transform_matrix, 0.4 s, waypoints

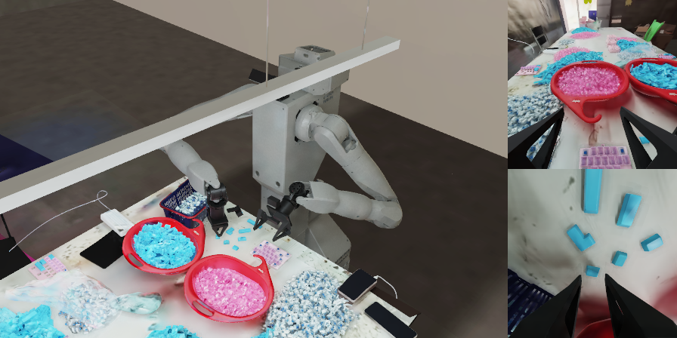R 437 -8 32, 0 -1 -100, 49 87 -1, 37. L 442 254 188, 93 1 -36, 0 -100 -3, 89. Base. Head 0 55. Camera 1411 1082 1344, -61 -56 -56, -67 74 0
right matrix: -0.869 0.494 -0.004 0.437 0.494 0.869 -0.012 -0.008 -0.003 -0.013 -1.000 0.032; gripper: 0.037
left matrix: 0.359 0.004 0.933 0.442 -0.025 -1.000 0.014 0.254 0.933 -0.028 -0.359 0.188; gripper: 0.089
base: 0.000 0.000 0.000
head: 0.000 0.952

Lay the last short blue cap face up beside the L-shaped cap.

right matrix: -0.863 0.505 -0.008 0.424 0.505 0.863 -0.007 0.007 0.003 -0.010 -1.000 0.122; gripper: 0.090
left matrix: 0.355 0.000 0.935 0.443 -0.022 -1.000 0.009 0.254 0.935 -0.024 -0.355 0.187
head: 0.000 0.956
